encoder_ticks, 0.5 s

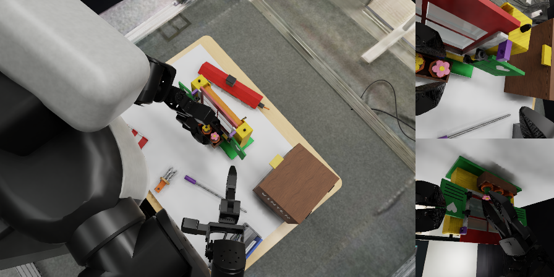R joints -2 -68 73 -107 52 15 -31, 270 -166 172, 67 66 -34, 24 24 94, 0. L joints -11 30 -56 -109 2 48 -21, 305 -33 100, 23 -56 -80, -95 -30 -6, 40. Camera 117 -236 1142, 15 19 -97, 78 -62 0
2026,1273,2878,829,2644,2215,1694,0,1924,2392,1412,805,2072,2598,1814,40

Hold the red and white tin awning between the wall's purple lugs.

2026,1273,2878,829,2644,2215,1694,0,1960,2467,1443,681,2094,2652,1811,27
